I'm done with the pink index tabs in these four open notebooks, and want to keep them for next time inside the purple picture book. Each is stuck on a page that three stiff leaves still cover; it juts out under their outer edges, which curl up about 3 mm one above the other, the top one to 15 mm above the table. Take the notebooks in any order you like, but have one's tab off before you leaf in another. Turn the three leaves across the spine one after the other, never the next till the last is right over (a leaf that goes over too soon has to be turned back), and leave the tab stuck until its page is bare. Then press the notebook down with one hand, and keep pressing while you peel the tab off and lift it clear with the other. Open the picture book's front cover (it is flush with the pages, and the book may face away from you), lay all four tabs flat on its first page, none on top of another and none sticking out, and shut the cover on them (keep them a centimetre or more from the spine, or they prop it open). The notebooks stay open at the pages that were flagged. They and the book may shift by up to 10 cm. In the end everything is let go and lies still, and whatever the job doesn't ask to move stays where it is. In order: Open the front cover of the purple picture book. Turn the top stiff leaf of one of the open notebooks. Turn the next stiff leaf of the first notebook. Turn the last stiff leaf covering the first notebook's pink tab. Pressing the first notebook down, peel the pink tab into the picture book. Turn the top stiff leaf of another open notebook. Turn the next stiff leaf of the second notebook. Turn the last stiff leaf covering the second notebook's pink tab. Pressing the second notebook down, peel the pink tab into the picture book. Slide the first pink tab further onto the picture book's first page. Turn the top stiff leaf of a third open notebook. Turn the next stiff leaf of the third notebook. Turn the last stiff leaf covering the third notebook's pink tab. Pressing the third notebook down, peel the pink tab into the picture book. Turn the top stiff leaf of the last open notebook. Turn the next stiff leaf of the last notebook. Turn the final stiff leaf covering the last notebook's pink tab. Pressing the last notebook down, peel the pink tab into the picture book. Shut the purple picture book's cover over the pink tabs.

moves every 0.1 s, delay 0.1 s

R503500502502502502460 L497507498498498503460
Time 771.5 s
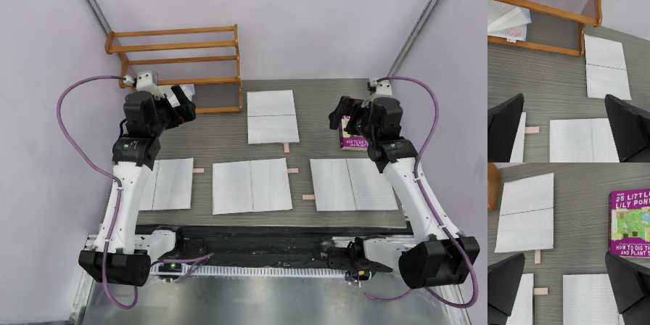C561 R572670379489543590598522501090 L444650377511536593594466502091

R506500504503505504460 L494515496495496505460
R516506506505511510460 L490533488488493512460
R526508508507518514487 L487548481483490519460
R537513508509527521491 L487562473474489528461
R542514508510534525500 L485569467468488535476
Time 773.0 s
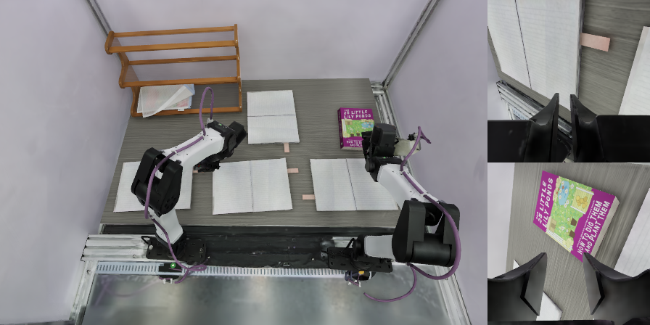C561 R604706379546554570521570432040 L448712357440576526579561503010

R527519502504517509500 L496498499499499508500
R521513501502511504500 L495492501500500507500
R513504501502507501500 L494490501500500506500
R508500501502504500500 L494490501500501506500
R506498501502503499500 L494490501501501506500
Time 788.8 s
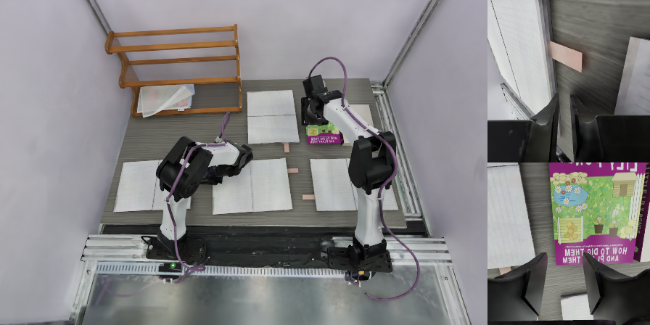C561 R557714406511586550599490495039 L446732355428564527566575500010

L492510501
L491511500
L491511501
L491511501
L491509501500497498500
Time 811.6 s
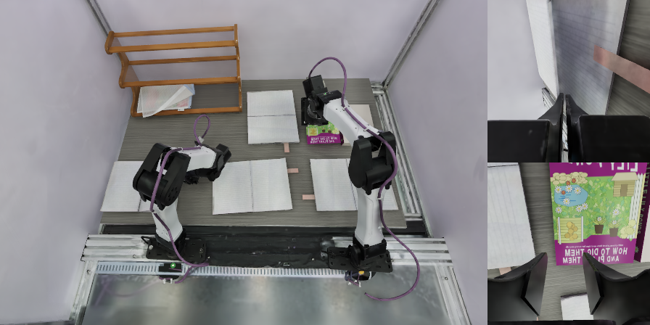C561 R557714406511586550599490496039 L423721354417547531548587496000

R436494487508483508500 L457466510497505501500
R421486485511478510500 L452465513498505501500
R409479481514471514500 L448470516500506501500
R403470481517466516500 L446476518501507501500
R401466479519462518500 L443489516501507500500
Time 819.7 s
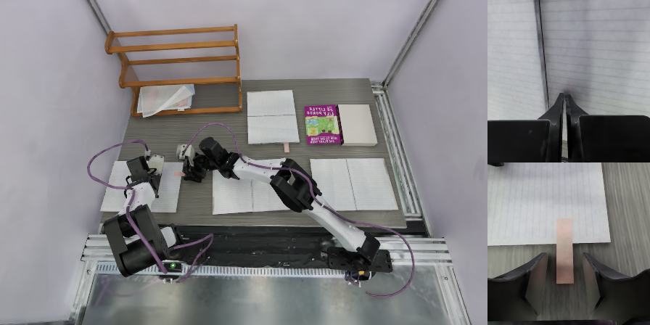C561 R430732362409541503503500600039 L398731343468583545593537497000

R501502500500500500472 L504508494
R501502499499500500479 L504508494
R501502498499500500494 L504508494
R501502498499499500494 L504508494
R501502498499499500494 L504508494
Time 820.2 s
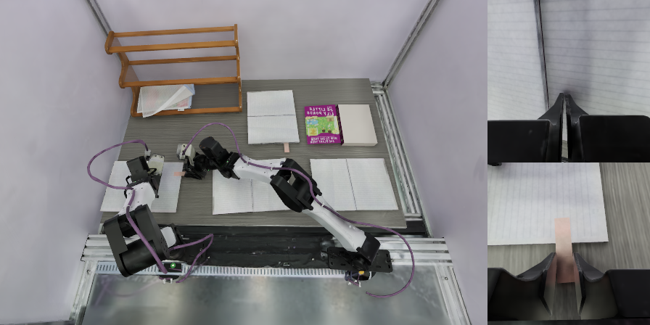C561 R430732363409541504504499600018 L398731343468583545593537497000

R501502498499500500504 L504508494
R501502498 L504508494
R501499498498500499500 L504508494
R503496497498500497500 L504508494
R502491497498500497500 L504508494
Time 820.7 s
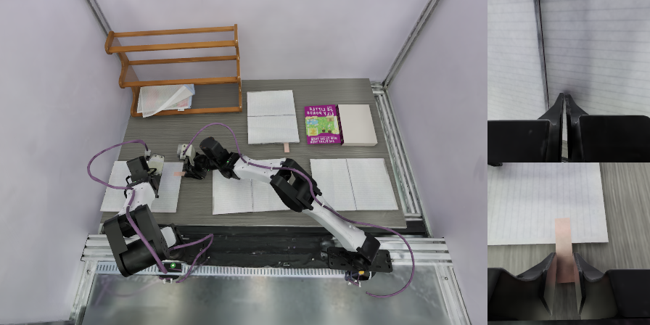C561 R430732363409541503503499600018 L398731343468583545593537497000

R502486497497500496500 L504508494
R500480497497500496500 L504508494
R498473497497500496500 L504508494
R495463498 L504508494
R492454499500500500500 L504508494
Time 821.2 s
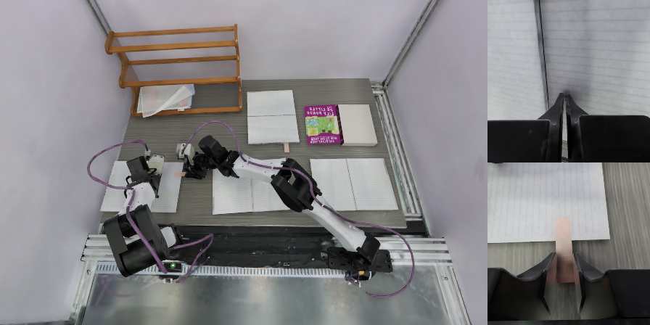C561 R431731362411546502503503600018 L398731343468583545593537497000

R492440504503501506500 L504508494
R494431508506501509500 L504508494
R513431516507505511500 L504508494
R530424525509508512500 L504508494
R552423534509514513500 L504508494
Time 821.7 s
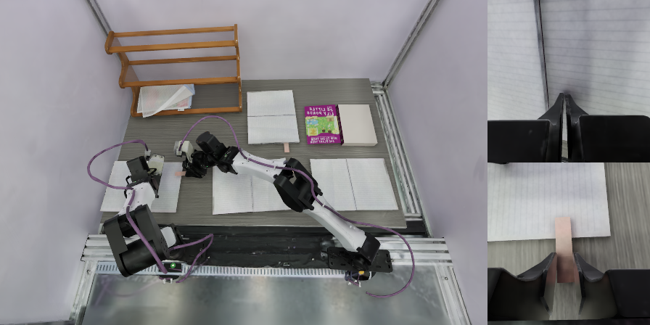C561 R434728361414550500504506600018 L398731343468583545593537497000

R563420548511518515500 L504508494
R571427554512522514500 L504508494
R573437552511524513500 L504508494
R572446547510525511500 L504508494
R572451545510526510500 L504508494
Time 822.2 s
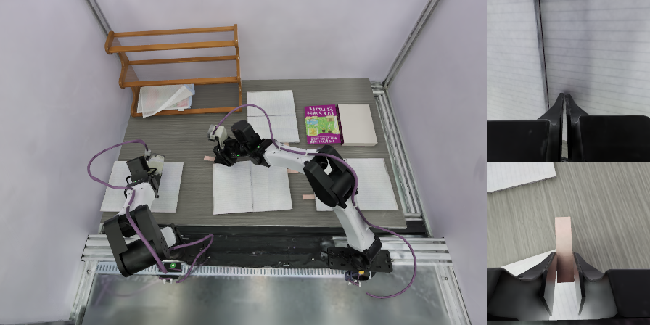C561 R465719373416550521526505596018 L398731343468583545593537497000

R573453545510527509500 L504508494
R574453546511528509500 L504508494
R575454547511529508500 L503505493
R578456548511530508500 L503502493
R579458547511531507500 L501490496499500501500
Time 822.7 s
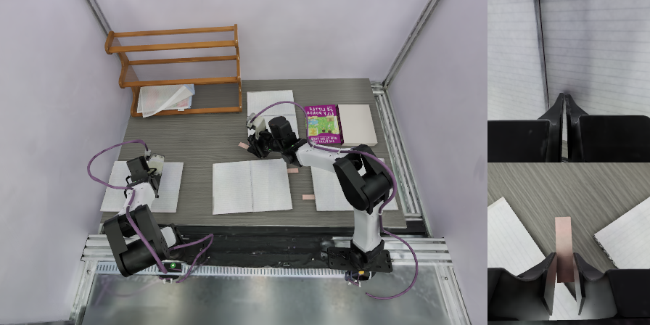C561 R498717384428552547556503583018 L398731343468583545593537497000

R579461545511531507500 L498479500501500502500
R580462544512530506500 L495467506504500504500
R580463545512530505500 L491456514507500506500
R581463544512529504500 L491462515507499505500
R582464544512529504500 L494474510505499504500
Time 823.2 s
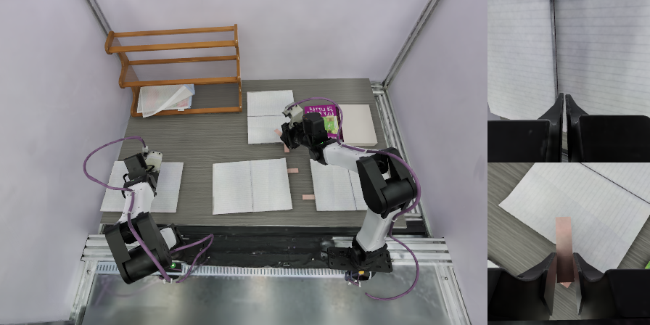C561 R531717396451552570582502557018 L397724345466580549592539498000

R582464543512528504500 L498487503
R583465542512527503500 L499492500
R582466542512525502500 L499492500
R582467544512524502500 L499492501
R582469547512522501500 L499492501
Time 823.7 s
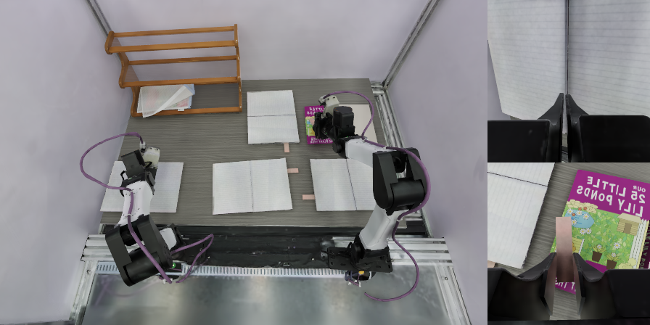C561 R564716405478552582597500526017 L396721347465579551591541499000

R582471550512521501500 L499492501
R580474549512518500500 L499492501
R577476547512516500500 L499492502
R561481541512512500500 L499494502
R547486536512508499500 L500497501
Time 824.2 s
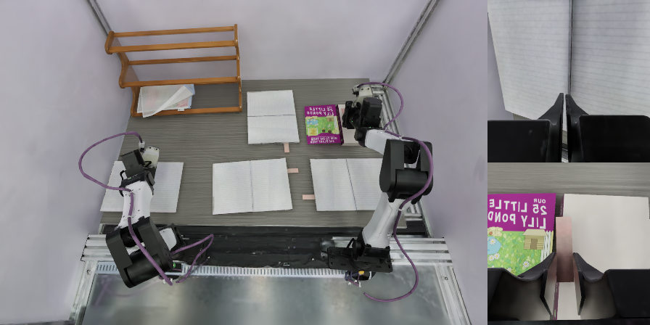C561 R596717417499550587600500502017 L396719347464578551591542500000

R526491526511505499500
R512491522510502499500
R504481520511500499500
R503473520512500499500
R503470520512500499500
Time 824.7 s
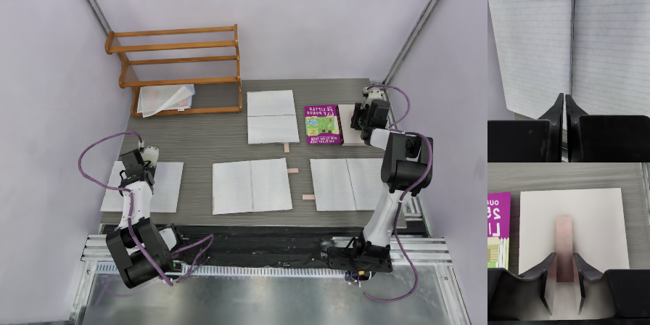C561 R605725419504552586600500495017 L396719346463578551591542500000

R502471519512500499500
R502471518511500499500
R502472518511500499500
R502474517510500499500
R502477514509500499500
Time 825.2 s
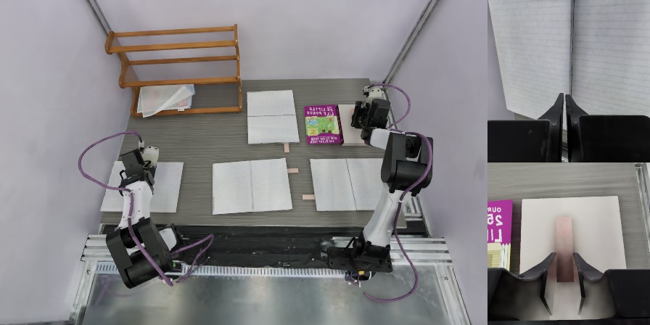C561 R605722421505548588600500495017 L396719347464578551591542500000

R501485509506500499500
R500494504
hold
R499502499
R499502499
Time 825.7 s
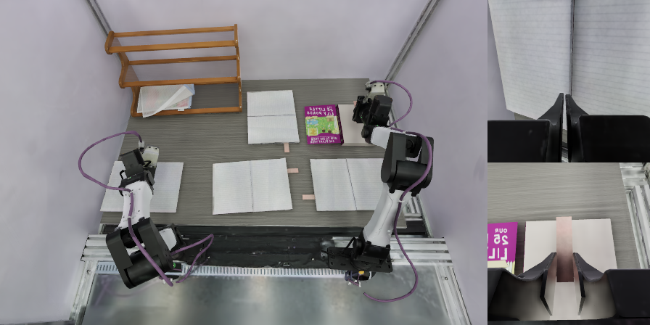C561 R606717425505541591600499495017 L396719347464578551591542500000

R499502499
R499502499
R499502499
R499502499
R499502499
R499502499
R499502499
R499502499
R499502499
R499502499
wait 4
R499501501
R499502503502500500500
R497508503
R497512503
R497513503
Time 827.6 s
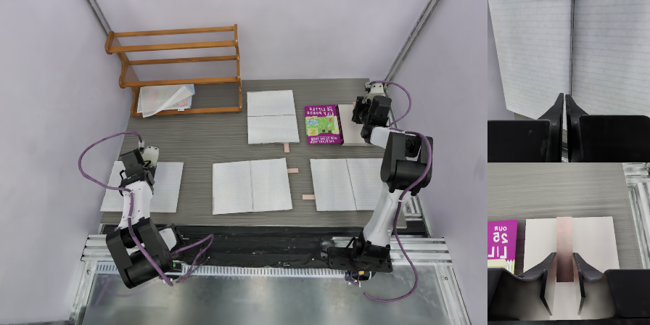C561 R605719425505542590600499495017 L396719347464578551591542500000

R498511502
R499508501
R500508499
R500510498501500500500
R500512496499501500500
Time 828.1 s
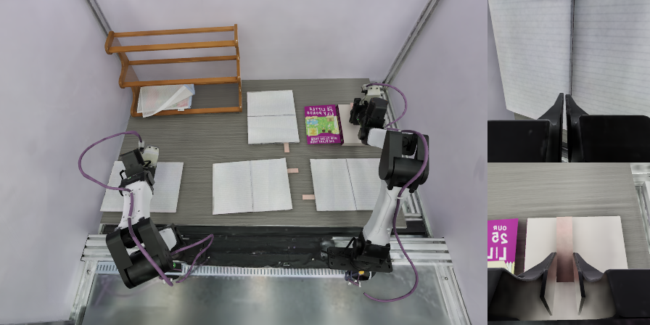C561 R604722426504541591600499496017 L396719347464578551591542500000

R500514495
R500512495
R500510495
R500509495
R501508495
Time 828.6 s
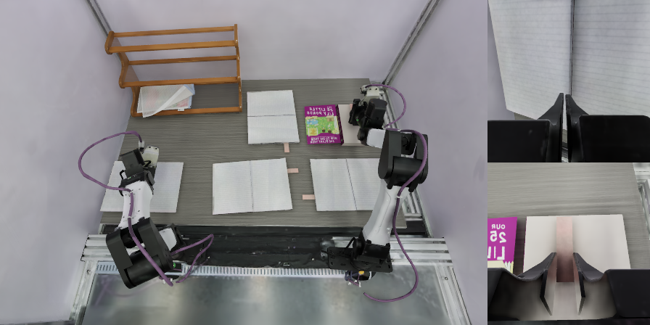C561 R604723426504542591600499496017 L396719347464578551591542500000

R501508495
R501505497
hold
hold
R501498501
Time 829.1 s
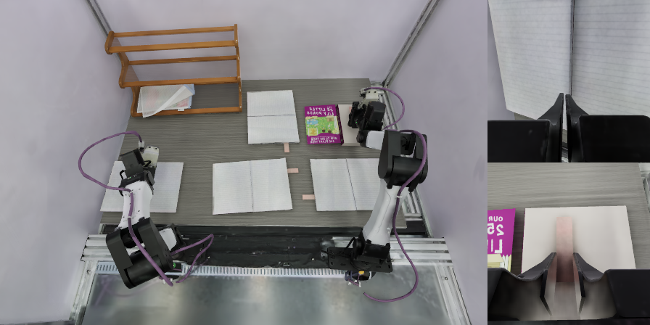C561 R604726425504543590600500496017 L396719347464578551591542500000

hold
hold
hold
R500500500500500500514
R500500500500500500514
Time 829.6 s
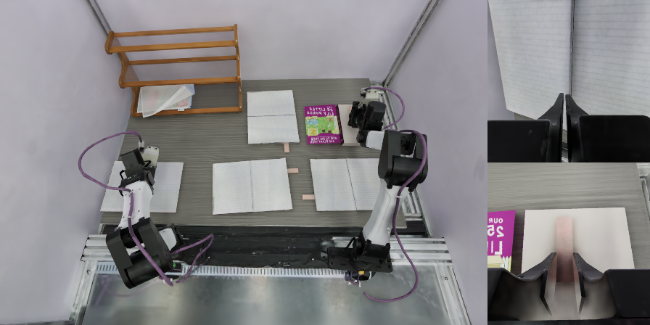C561 R604725425504542591600499496018 L396719347464578551591542500000

R500500500500500500512
hold
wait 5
R500498497498499501500
R499497495496499501500
R493490485493499503500
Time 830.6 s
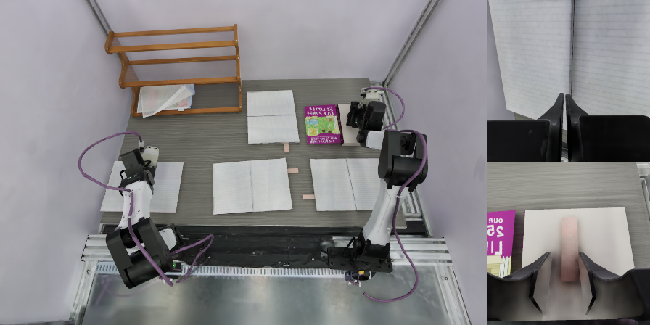C561 R604725425504542590600500496030 L396719347464578551591542500000

R487482476490499505500
R470477457485496510500
R453477441480493514500
R438480427475489518500
R429486418470486522500
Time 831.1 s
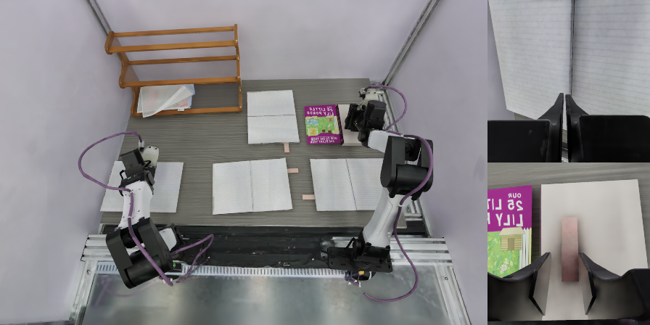C561 R597722414499554584600506497030 L396719347464578551591542500000

R427493413466485526500
R428498409463484528500
R429499410462484529500
R428498411462483529500
R428496416465484528500
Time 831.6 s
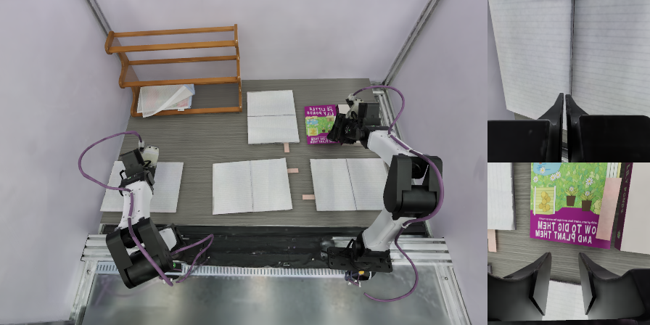C561 R573718389470574560594533506030 L396719347464578551591542500000

R429493422469485527500
R434495429474487524500
R440501433478489522500
R451506440481491517500
R459507448485493514500
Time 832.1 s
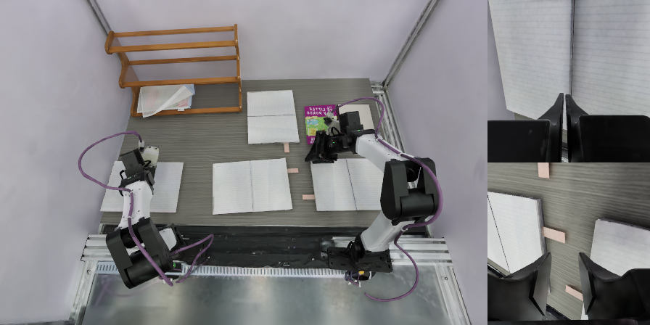C561 R549721366444578528582557505030 L396719347464578551591542500000

R471502463491494510500
R480497473495496508500
R488491484498497506500
R492488491499498505500
R494487494500498505500
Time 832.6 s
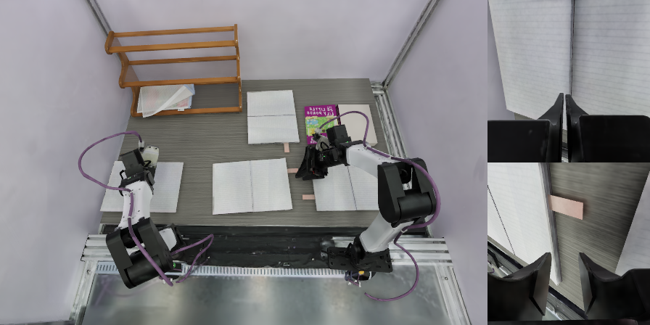C561 R541727354439578516579562502030 L396719347464578551591542500000

R494487494500498505500
R494487493500497505500
R494488493499497505500
R495489493499498504500
R497493493498498503500
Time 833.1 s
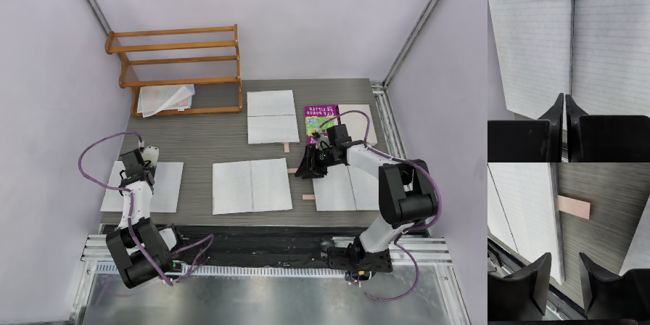C561 R540725354437576517577564503030 L396719347464578551591542500000

R499497494
R500500496
R501501498
hold
R501501501
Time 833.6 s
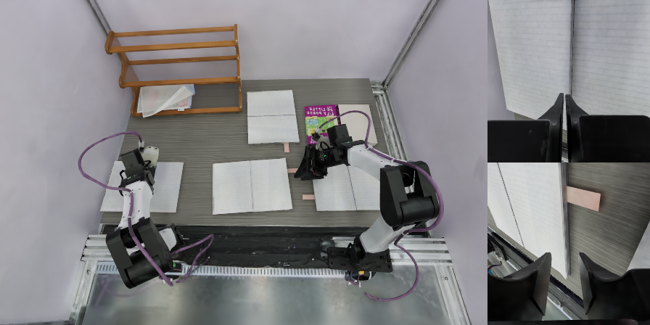C561 R540723352435574514575566502030 L396719347464578551591542500000

R501501502
R501501503
R501501503
R501501503
R501501502
R501501502
R500500502
R500500502
R500500502
R500500502
R500500502
R500500502
R500500502501500500481
R500500502501500500481
R500500502501500500486
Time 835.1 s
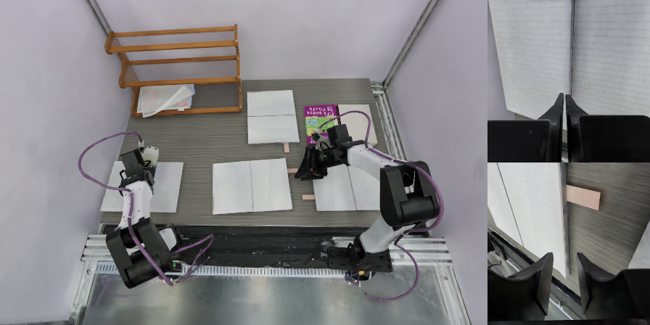C561 R540723352435575514576566502019 L396719347464578551591542500000

R500500502
hold
hold
hold
hold
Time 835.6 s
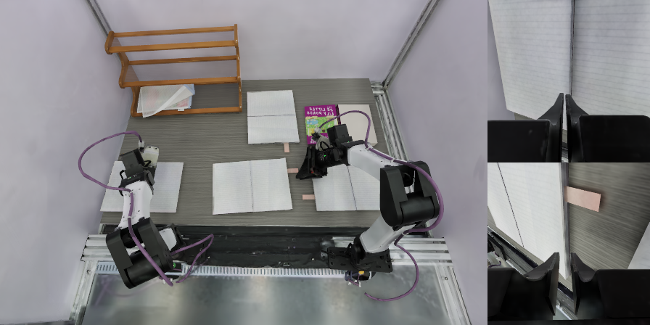C561 R540723353435574515575566503012 L396719347464578551591542500000

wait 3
R500503503500501503500
R500506506501501506500
R500512508501501509500
R499516506500501512500
R496523499499500508500
R492528491497499504500
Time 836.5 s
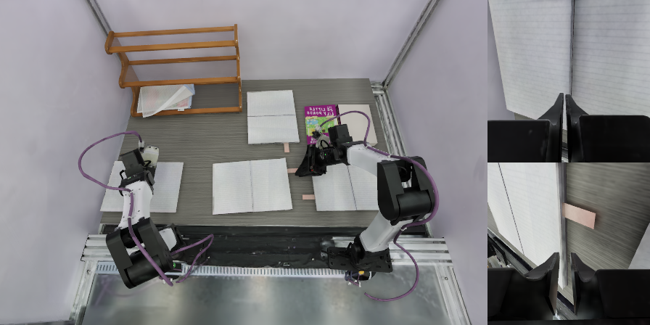C561 R540726357431570518572569504012 L396719347464578551591542500000

R491525488496499502500
R492522487496499502500
R494518487496500501500
R496515487495501501500
R496513488495501501500
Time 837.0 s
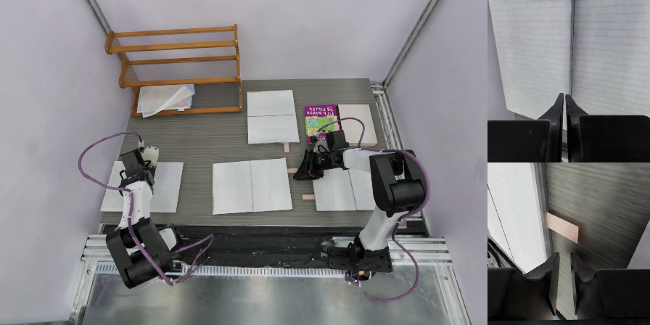C561 R538733357430569518571570505012 L396719347464578551591542500000

R496515487495500501500
R496516486494500500500
R496518485494500499500
R496519483493501499500
R495520483493501498500
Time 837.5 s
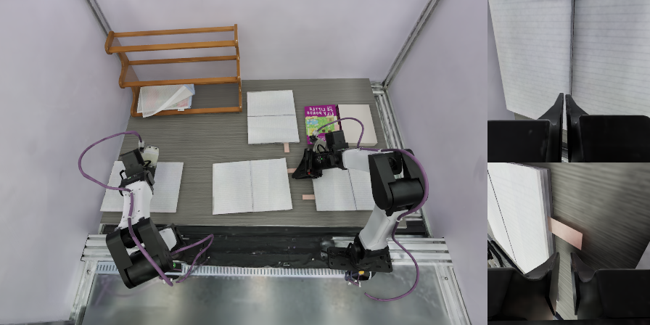C561 R537733358428567519569572506012 L396719347464578551591542500000

R494520482492501497500
R494521481492501497500
R493518481492501496500
R493515481492501496500
R494511482492501496500
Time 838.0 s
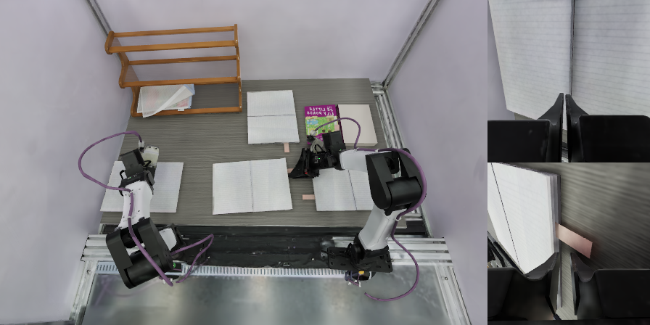C561 R534733358427566519568573507011 L396719347463578551591542500000

R494506483492501496500
R496504483492501496500
R496502482491501496500
R494497482492500497500
R493494482492500498500
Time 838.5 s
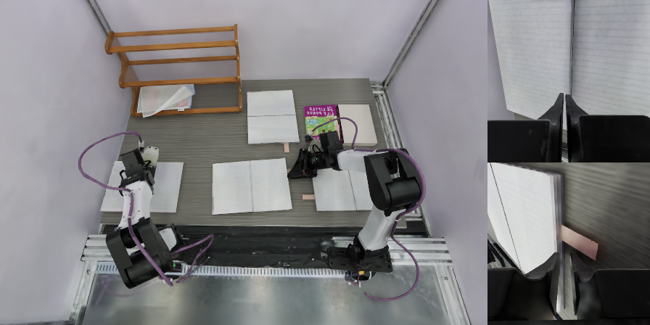C561 R533733358428567519569572506011 L396719347463578551591542500000

R489485482493499502500
R486477484494498506500
R485470490497499513500
R484465496499500519500
R484469494498500521500
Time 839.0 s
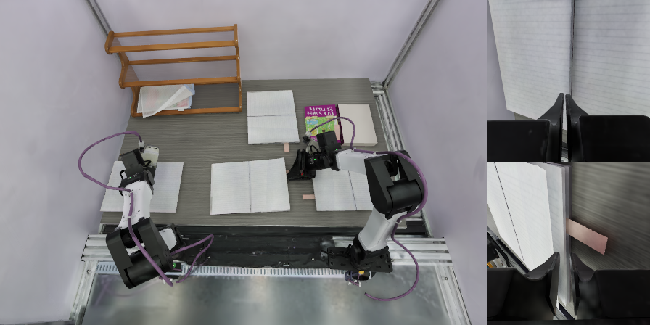C561 R530730356427567516568573504011 L396719347463578551591542500000

R487477491497500519500
R490485486495499516500
R493489486496499511500
R496490489497499508500
R498493491497500506500
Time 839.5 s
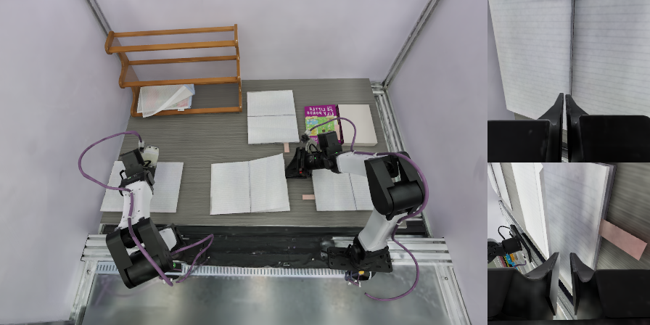C561 R525725355418554516556583504011 L396719347463578551591542500000

R500494491497500505500
R500495490497500504500
R500496490497500504500
R500496491497500503500
R500495496
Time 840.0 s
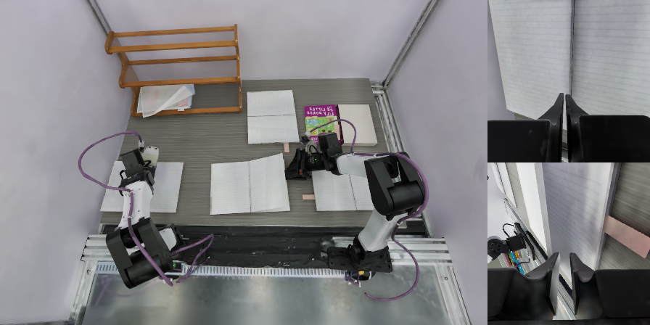C561 R525725353416552514553585502011 L396719347463578551591542500000

R500495500
R501498501
hold
hold
hold
